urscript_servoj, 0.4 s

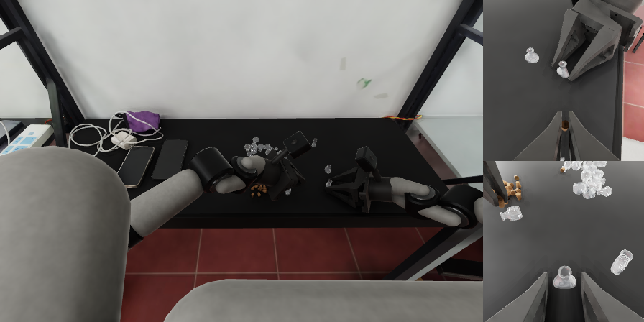R joints -32 73 -65 -102 44 -21 -28, 452 -167 11, 42 80 -43, 89 -47 0, 30. L joints -12 41 -41 -132 18 39 -28, 431 -76 56, 21 -82 -53, -97 -26 1, 6. Torso joints 491. Base. Camera 64 62 499, 70 1 -72, 1 -100 0
servoj([-0.5533, 1.2766, -1.1289, -1.7780, 0.7640, -0.3652, -0.4822]) # right
rq_move(171) # right
servoj([-0.2165, 0.7109, -0.7174, -2.2993, 0.3096, 0.6797, -0.4927]) # left
rq_move(239) # left
set_torso([0.491])
set_base([0.000, 0.000, 0.0000])

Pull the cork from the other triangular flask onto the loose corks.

servoj([-0.5543, 1.2792, -1.1290, -1.7768, 0.7658, -0.3630, -0.4844]) # right
rq_move(168) # right
servoj([-0.2796, 0.9048, -0.6989, -2.3244, 0.3503, 0.6318, -0.5869]) # left
rq_move(252) # left
set_base([0.000, 0.000, 0.0007])
